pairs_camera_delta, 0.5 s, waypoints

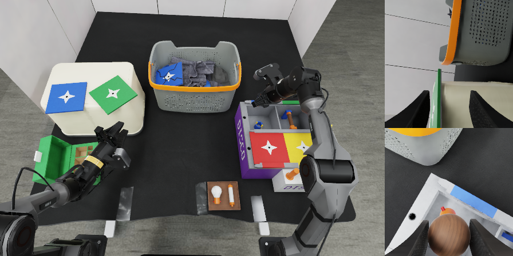R 255 -104 810, -20 12 97, 87 -44 23, 37. L -231 3 734, 40 -73 55, 9 63 77, 37. Camera 857, 2 -50 -87

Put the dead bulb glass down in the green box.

R: position x=-142 y=-23 z=-62 rotation rx=+0.6 ry=-24.4 rz=+13.2 grip=-10 | L: position x=+39 y=-13 z=+22 rotation rx=-3.7 ry=+9.4 rz=+5.9 grip=+1
